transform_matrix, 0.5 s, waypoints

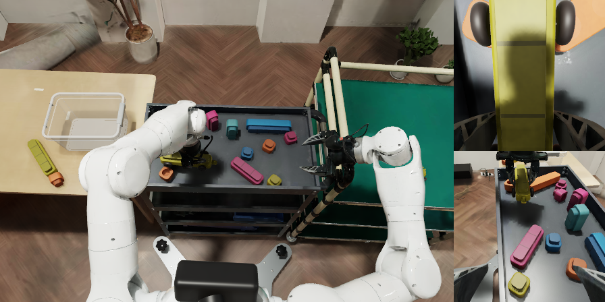R 461 -253 300, 15 78 -61, 99 -15 4, 75. L 496 116 166, 2 2 -100, 100 -5 2, 42. Camera 8 -3 1199, 45 0 -89, 4 -100 3
right matrix: 0.063 0.987 0.145 0.461 0.606 -0.153 0.780 -0.253 0.793 0.039 -0.608 0.300; gripper: 0.075
left matrix: 0.053 0.998 0.018 0.496 0.998 -0.054 0.019 0.116 0.020 0.017 -1.000 0.166; gripper: 0.042

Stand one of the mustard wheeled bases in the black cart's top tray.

right matrix: 0.063 0.987 0.146 0.461 0.606 -0.154 0.780 -0.253 0.793 0.039 -0.608 0.300
left matrix: 0.022 1.000 0.012 0.500 1.000 -0.022 0.009 0.076 0.009 0.011 -1.000 0.127; gripper: 0.000
